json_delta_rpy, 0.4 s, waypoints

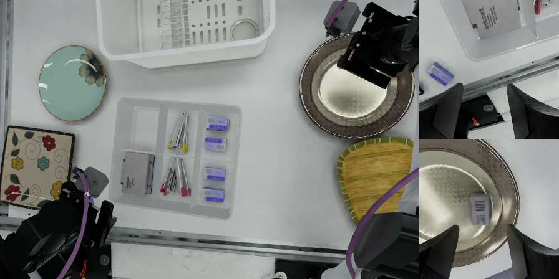R 473 -385 78, 26 29 -92, 90 -42 12, 61. L 148 162 121, 28 -13 -95, -41 -91 0, 55. Camera 298 -197 707, 2 20 -98, 1 -98 -20

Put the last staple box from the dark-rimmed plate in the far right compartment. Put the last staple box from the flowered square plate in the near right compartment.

{"right": {"rotation": {"roll": 0.0, "pitch": 0.1, "yaw": 0.0}, "grip": 0.65}, "left": {"position": {"x": -6.2, "y": 100.2, "z": -47.1}, "rotation": {"roll": -0.9, "pitch": -3.1, "yaw": 38.0}, "grip": 0.64}}
